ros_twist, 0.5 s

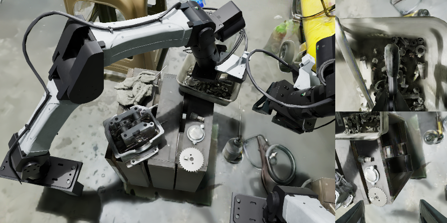R 193 -231 172, 22 37 -90, -17 -89 -41, 54. L 332 -113 76, 13 -32 -94, -97 16 -19, 7. Camera -106 -61 701, 44 9 -90, 19 -98 0

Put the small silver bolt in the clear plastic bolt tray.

right_twist: {linear: {x: 0.000, y: 0.000, z: 0.000}, angular: {x: 0.00, y: 0.00, z: 0.00}}
right_gripper: {position: 0.054}
left_twist: {linear: {x: 0.000, y: 0.000, z: -0.028}, angular: {x: 0.00, y: 0.00, z: 0.00}}
left_gripper: {position: 0.000}
